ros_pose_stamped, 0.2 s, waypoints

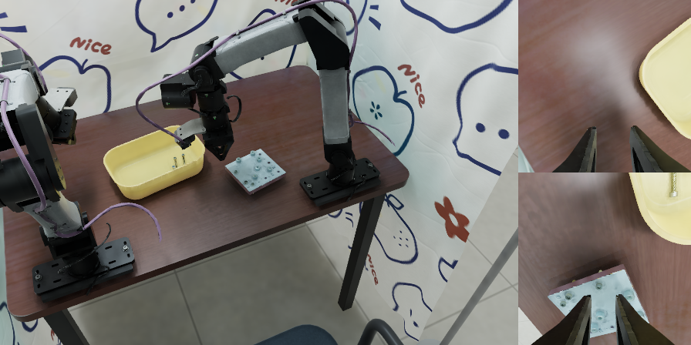R 132 -48 103, -3 -6 -100, 98 -22 -2, 17. L 252 276 164, 37 -20 -91, -47 -88 0, 24. Camera -623 190 828, 64 -29 -71, -41 -91 0
right_pose: {position: {x: 0.1318, y: -0.0479, z: 0.1027}, orientation: {x: 0.780, y: 0.624, z: -0.033, w: 0.014}}
right_gripper: {position: 0.0175}
left_pose: {position: {x: 0.2518, y: 0.2761, z: 0.1637}, orientation: {x: 0.948, y: -0.237, z: 0.208, w: 0.053}}
left_gripper: {position: 0.0238}

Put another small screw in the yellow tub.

right_pose: {position: {x: 0.0866, y: -0.0795, z: 0.1014}, orientation: {x: 0.793, y: 0.609, z: -0.009, w: 0.002}}
right_gripper: {position: 0.0161}
left_pose: {position: {x: 0.2519, y: 0.2759, z: 0.1636}, orientation: {x: 0.949, y: -0.236, z: 0.206, w: 0.049}}
left_gripper: {position: 0.0240}
